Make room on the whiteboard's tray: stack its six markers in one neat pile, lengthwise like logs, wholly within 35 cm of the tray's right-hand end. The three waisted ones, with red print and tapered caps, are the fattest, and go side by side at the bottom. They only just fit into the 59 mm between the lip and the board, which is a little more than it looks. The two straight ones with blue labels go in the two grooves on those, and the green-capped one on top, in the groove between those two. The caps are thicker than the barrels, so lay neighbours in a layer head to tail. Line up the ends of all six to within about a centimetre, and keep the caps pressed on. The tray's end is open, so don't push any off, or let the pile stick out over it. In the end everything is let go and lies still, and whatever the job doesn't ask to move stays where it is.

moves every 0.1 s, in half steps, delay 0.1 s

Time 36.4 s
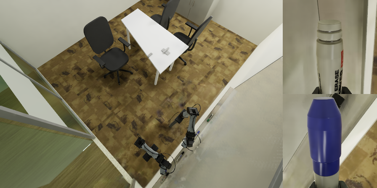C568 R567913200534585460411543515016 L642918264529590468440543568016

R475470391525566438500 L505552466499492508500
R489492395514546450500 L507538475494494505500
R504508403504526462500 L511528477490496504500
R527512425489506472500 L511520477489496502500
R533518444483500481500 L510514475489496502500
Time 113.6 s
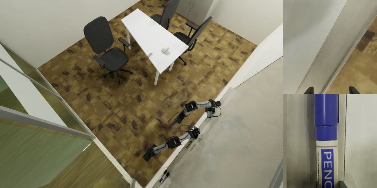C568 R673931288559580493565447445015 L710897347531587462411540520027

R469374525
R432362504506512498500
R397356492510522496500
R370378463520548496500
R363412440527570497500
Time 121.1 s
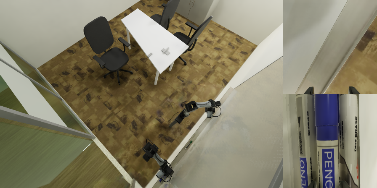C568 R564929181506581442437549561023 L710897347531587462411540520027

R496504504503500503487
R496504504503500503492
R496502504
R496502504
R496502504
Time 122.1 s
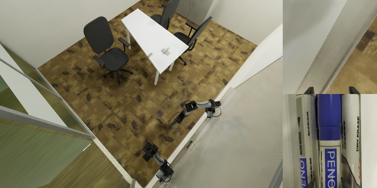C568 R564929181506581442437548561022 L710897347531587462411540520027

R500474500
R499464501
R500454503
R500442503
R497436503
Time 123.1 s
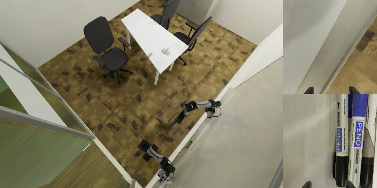C568 R569910189515580441431551551026 L710897347531587462411540520027

R539498616497430556500
R540496596490430555500
R547488586486426553500
R556482578482420548500
R561482574480416547500
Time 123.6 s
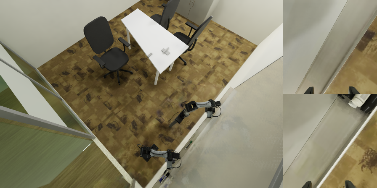C568 R583911213518585451403523504026 L710897347531587462411540520027

R565482570479414546500
R570484569478410544500
R577482568476408543500
R581482570476406540500
R582484569474404540500
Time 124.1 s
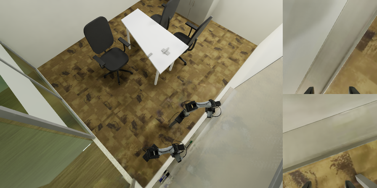C568 R600910229523586455414496448026 L710897347531587462411540520027

R582486569474402540500
R581488567472400541500
R584486567472400541500
R581488567473398542500
R578490567473398542500
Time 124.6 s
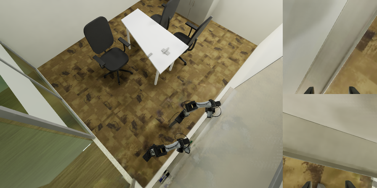C568 R619909243528586458463469412026 L710897347531587462411540520027

R577494565475398544500
R577498565476396545500
R580502563480396547500
R579506561483396547500
R565512549488408543500
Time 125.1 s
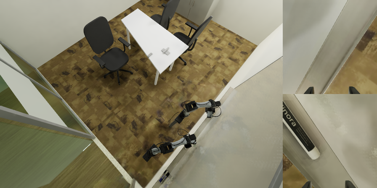C568 R639910257532588465527456415026 L710897347531587462411540520027

R552516537491420538500
R520526520494446529500
R499532508497468521500
R489536497498484515500
R489540494499492511500
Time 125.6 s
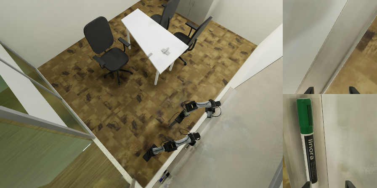C568 R648914264530591472564459435026 L710897347531587462411540520027

R492540494501496507500
R493538495
R496528498
R497520500
R499512501
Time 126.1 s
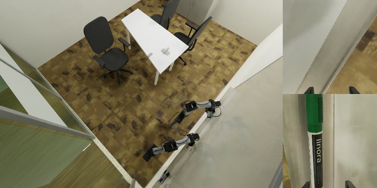C568 R647920263528592472567461437026 L710897347531587462411540520027

R497508500
R497506500
R494506500
R494506500
R494506500
R493506498
R493506498
R493506498
R493506498
R493506498
R493506498
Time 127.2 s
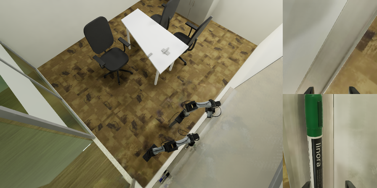C568 R647920263529592473567460437026 L710897347531587462411540520027

R494506500
R494504500
R494504500
R496504498
R496502498
R496504498
R496502498
R496502498
R496502498
R496502498
R497502500
R497502500
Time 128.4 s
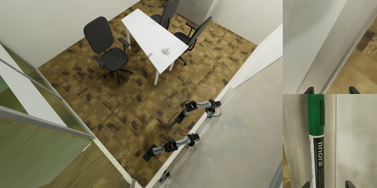C568 R647920263528592474567462437026 L710897347531587462411540520027

hold
hold
R501516499499502501505
R506530498499502501505
R507544496500504500500
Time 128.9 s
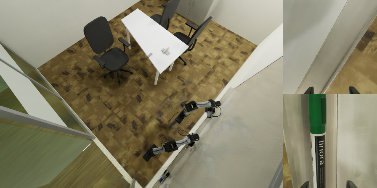C568 R646921263527593473568462437029 L710897347531587462411540520027

R510550494
R512544495
R514534498500504494500
R513526502502502493500
R511522503500502494500
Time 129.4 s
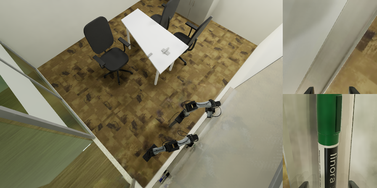C568 R646930262525593472568463436030 L710897347531587462411540520027

R510518502
R511516503
R510516502
R507518502
R506518500
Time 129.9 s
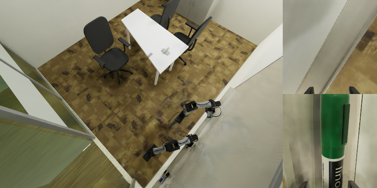C568 R647933262525593473568463436030 L710897347531587462411540520027

R506518500
R506516500
R503516500
R500516500
R500516500
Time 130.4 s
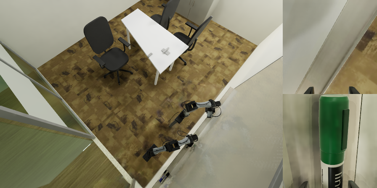C568 R647933262526592473567462436030 L710897347531587462411540520027

R500516500
R500516500
R500516500
R500516500
R500520500500502500496
R497524500
R496524498500502503489
R495526497500502503492
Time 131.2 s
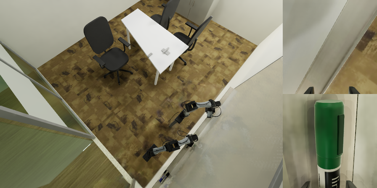C568 R648933262528592473566461436025 L710897347531587462411540520027

R495528497501502504487
R495528497500502506490
R492524497500500506494
R492524497500500506495
R492524497500500506495
R490524498501500507505
R490524498501500507500
R492524497500500506500
R492524497500500506500
R490524495500502506500
R494492500
R497462500501500501500
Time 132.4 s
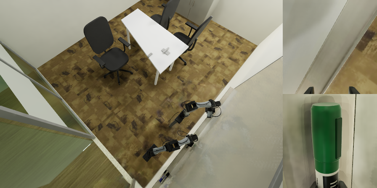C568 R649934262529591472565460436015 L710897347531587462411540520027

R496446504
R494430508
R489398512498500491500
R486366515494502484500
R457358482490502477500
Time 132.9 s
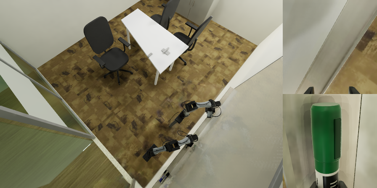C568 R646931261524593471567462436015 L710897347531587462411540520027

R429360453486500472500
R405396414489500475500
R403430394491500481500
R416454387495498483500
R422460385497496484500
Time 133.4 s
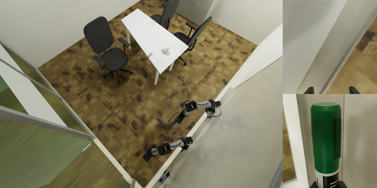C568 R626917249529590466564456437015 L710897347531587462411540520027

R424460394498492483500
R424460399500490484500
R422464400500488484500
R421468402501488486500
R418470402499486487500
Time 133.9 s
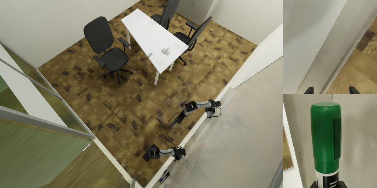C568 R604916224530588464561453435015 L710897347531587462411540520027

R419472403498484489500
R418474404498480491500
R418478407498478494500
R424478402498474494500
R432476400496472493500
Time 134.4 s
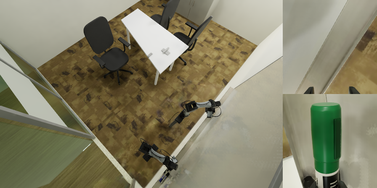C568 R582915200530588464556453432015 L710897347531587462411540520027

R446482409496468493500
R462484418493466493500
R487484428489468491500
R505480431487472488500
R517488456488476489500
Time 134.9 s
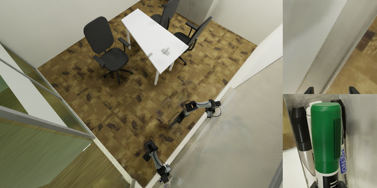C568 R566919183529591470560458431015 L710897347531587462411540520027

R520498474489482491500
R519494486489486491500
R516496491491490492500
R513492494493494493500
R512486492493494493500
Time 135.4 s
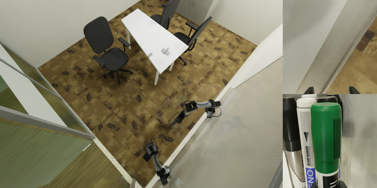C568 R567923180532590471564457436015 L710897347531587462411540520027

R512482495493496493500
R510484496495496494500
R510484496495496494500
R510484496495496494500
R510484496495496494500
R509484498495496494500
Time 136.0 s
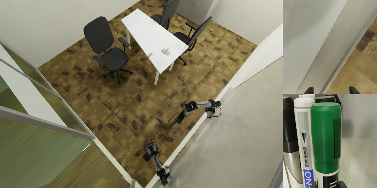C568 R567923180533590470564456437015 L710897347531587462411540520027

R509484498495496494500
R509482498495496494500
R510482496495496494500
R510482496495496494500
R510482496495496494500
R510482496495496494500
R510482496495496494500
R507482496495496494500
R507482496495496497500
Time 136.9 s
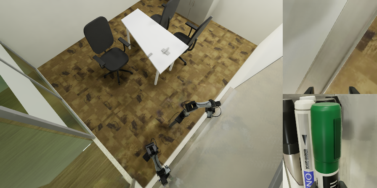C568 R567923180534589470564455437015 L710897347531587462411540520027

R506484495495498497500
R503488495
R503488495
R503488495
R503488495
R503488495
R503488495
R503488495
R503490495
R502492496
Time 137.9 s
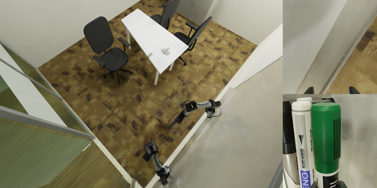C568 R568922180535589470564454439015 L710897347531587462411540520027

R502494496
R502494496
R503502495
R503508495
R503514495
R502522496
R500530500
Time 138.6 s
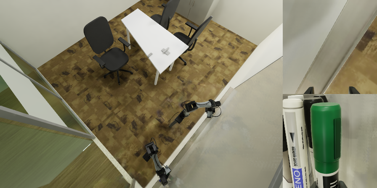C568 R568921179536587467563451440015 L710897347531587462411540520027

R500534503
R500526503
R498520504
R498516504
R497516505
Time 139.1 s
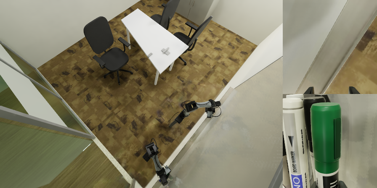C568 R569923178537587467563451440015 L710897347531587462411540520027

R498516507
R497516508505500503500
R497516508505500503500
R495516507505500503500
R495516507505500503500
R495516507505500503500
R497516508507500502500
R498516507507500502500
R498514507
R497510505
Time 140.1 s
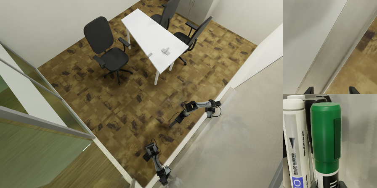C568 R569924178536587468564451440015 L710897347531587462411540520027

R497508505
R497508505
R497508505
R497510505
R497508505
R497508505
R497508505
R497508505
R497508505
R497508505
R497506505
R498506504501500501514
R498504504
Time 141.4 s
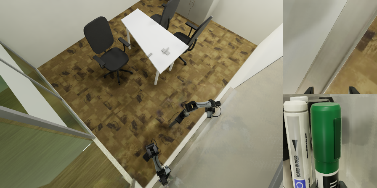C568 R569925179536588469564452440017 L710897347531587462411540520027

R497504503501502501496
R499504501500502500487
R499504501500502500492
hold
hold
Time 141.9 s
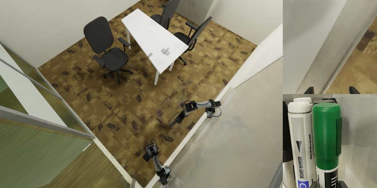C568 R569925179536588469564453439016 L710897347531587462411540520027

hold
R499496501500500500504
R499494501
R499488501500500500507
R499484499497500500505
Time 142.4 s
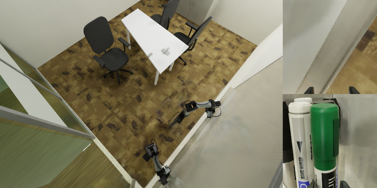C568 R568925179536588469564453439020 L710897347531587462411540520027

R499476499496500498506
R499468493
R497460497
R494456500
R494440500
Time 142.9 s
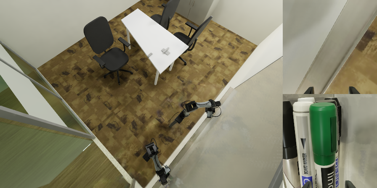C568 R568924180536588469564453439026 L710897347531587462411540520027

R494432500
R496406504
R492386509
R481368509499506496500
R470364508503512495500
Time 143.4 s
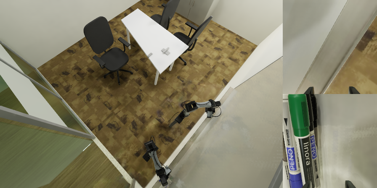C568 R567908179537586466562450440026 L710897347531587462411540520027

R447422515516528491500
R431480519528542489500
R431522540528536489500
R445526552519522491500
R473514545510506494500
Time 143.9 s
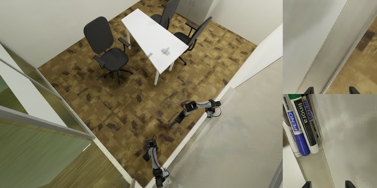C568 R555898178534587464545451425026 L710897347531587462411540520027

R493500528
R503496513
R504498510
R502498509
R502498509
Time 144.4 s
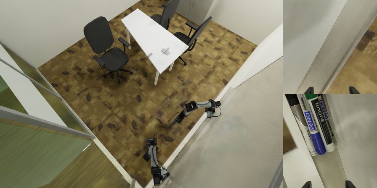C568 R553899182535587465542452423026 L710897347531587462411540520027

R501498507
R501498507
R501498507
R501498507
R501498507
R501498507
R501498507
R501496504
R500496503
R500496500
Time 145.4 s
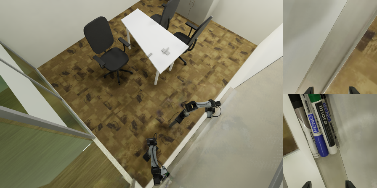C568 R553899183536587467543453423026 L710897347531587462411540520027

R500494500
R500494500
R499494499
R499494499
R500494497
